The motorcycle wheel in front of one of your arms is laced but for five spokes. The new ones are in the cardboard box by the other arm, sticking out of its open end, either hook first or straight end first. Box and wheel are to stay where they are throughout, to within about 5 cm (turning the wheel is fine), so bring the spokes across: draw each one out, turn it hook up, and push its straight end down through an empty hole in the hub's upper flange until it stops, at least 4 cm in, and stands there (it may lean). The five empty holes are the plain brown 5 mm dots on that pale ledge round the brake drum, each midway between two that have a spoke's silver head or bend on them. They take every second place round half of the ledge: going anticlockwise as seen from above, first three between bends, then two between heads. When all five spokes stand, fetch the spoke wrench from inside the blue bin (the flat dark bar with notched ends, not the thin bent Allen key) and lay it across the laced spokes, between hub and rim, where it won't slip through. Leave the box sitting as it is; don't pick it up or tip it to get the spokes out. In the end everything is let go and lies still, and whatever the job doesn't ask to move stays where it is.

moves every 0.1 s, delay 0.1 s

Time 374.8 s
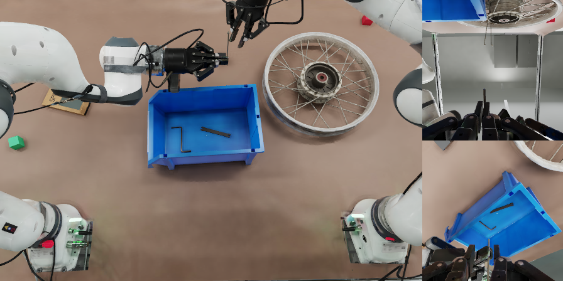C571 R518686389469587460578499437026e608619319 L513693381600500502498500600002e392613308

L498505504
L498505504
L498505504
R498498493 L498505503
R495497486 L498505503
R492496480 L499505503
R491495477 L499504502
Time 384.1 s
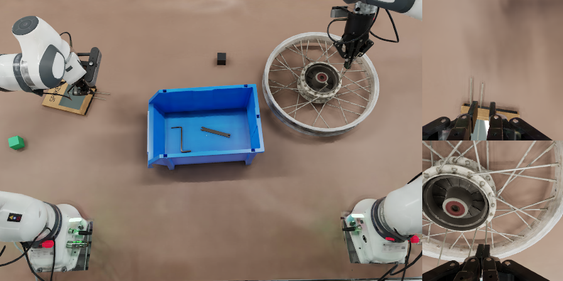C571 R617725395504585448600501509002e628617323 L390747383503600503486503401017e374603294

R506503496502496499498 L498526513504507503500
R506503496502496499498 L501515513503504501500
R506503496502496499498 L503505513503502500500
R504502495502497499498 L503499514504501500500
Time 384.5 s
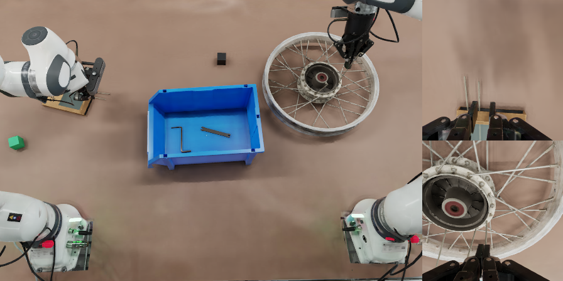C571 R618726395504586448599501510002e628617323 L388754383501600503481503402017e375605299

R504501495502498499498 L503498514504500500500
R504501495502498499498 L503498513503500500500
R504501495502498499498 L503498513503500500500
R504500495502498499498 L503498512503500500500
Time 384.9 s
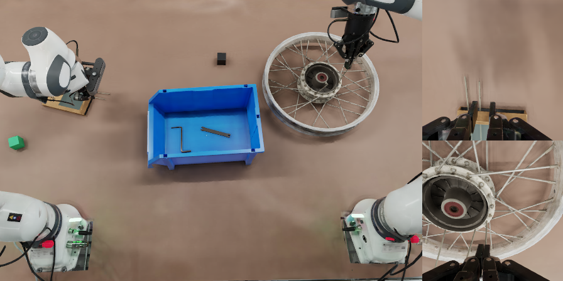C571 R618726395504586449599501510002e628616323 L388754384501600503480503402017e375605299

R504500495502498499498 L503498512503500500500
R504500495502498499498 L503498512503500500500
R504500495502498499498 L503498512503500500500
R504500495502498499498 L504498512503500500500
R502499494 L504499511
R501498495 L503500509
R501498496 L503500507
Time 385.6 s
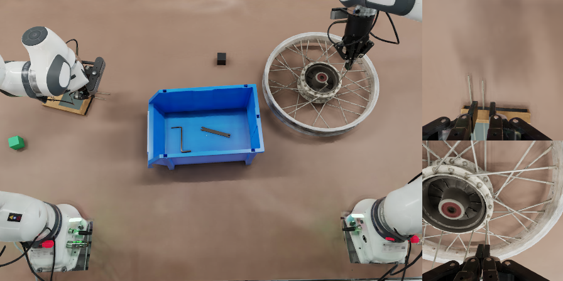C571 R618726394506586450599500512002e628616322 L388753385501600505480505402017e375605299

R502498498 L503501507
R502499499 L503501506
L503501506
L503501506
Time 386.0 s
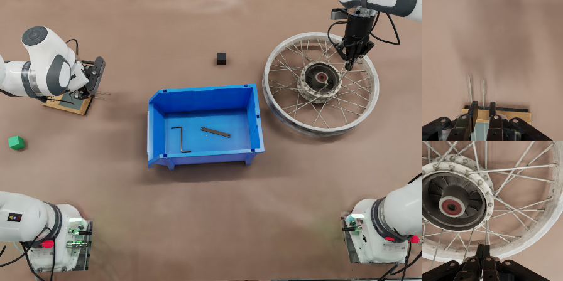C571 R618726393506586450599500512002e628615321 L388753385501600505480505402017e375605299

L503501506
L503501506
L503501506
L503502504
L503502503
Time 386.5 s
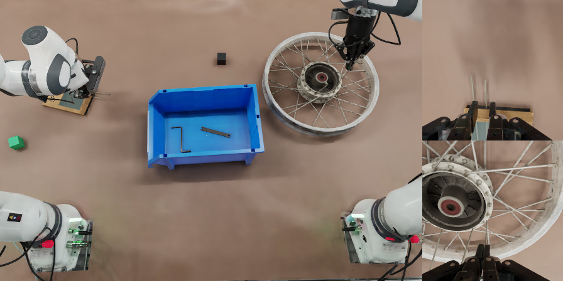C571 R619726393506587450599500512002e629615321 L389753386501600506480506402017e375606300

L503502501
L503502501
L502501501
L502501501
R500504501 L503507501
R500507502 L503513501
R500510502 L503519501
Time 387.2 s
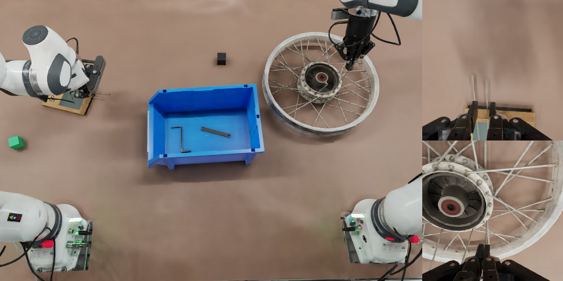C571 R619726393506587451599500512002e629615321 L389754387501600506480506402017e375606301

R500511503 L504522500
R500511503 L504522500
R500510503 L504521501
R500510504 L504517501
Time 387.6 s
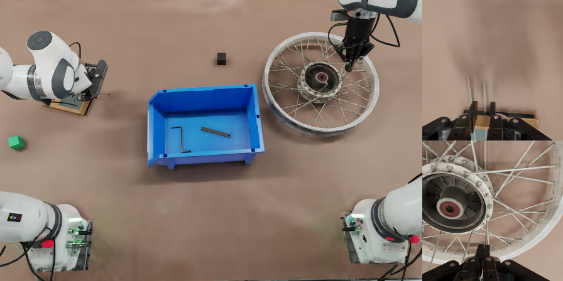C571 R619728393506587451599500512002e629615321 L388760386500600506480506402017e376609306

R500510504 L504514502
R500509504 L504508501
R500508504 L504504501
R500507504 L504501501
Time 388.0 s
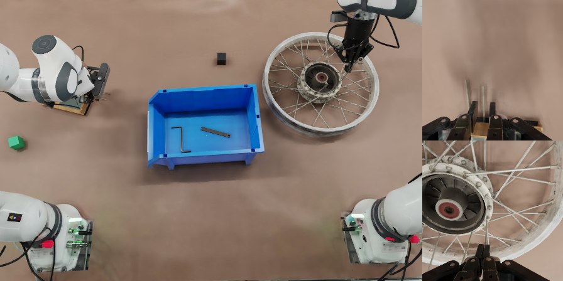C571 R619729393506587451599500512002e629615321 L389763387500600506480506402017e376610308

R500507504 L503500501
R500506504 L503500500
R500504504 L503501500
R500502505 L502501499
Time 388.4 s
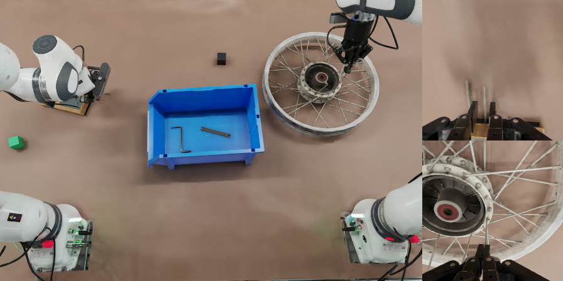C571 R619731393506587451599500512002e629616322 L389763387500600506480506402017e377610308

R500500505 L502501499
R499500505 L502501499
R499499505 L502501499
R499499505
R499499505
R499499505
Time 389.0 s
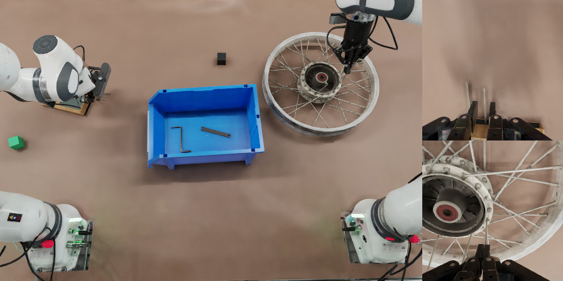C571 R619731393506587451599500512002e629616322 L389763387500600506480506402017e377610308

R499499505
R499500504
R500500503
hold
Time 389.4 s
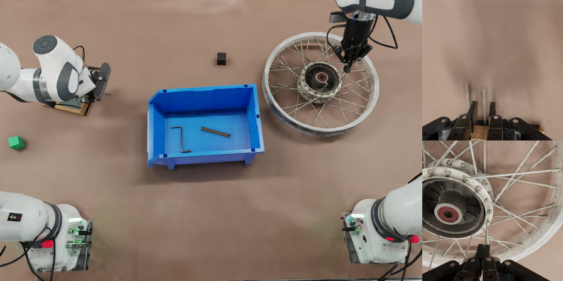C571 R619731394506587451599500512002e629616322 L389763387501600506481506402017e376610309

hold
hold
hold
R500499498
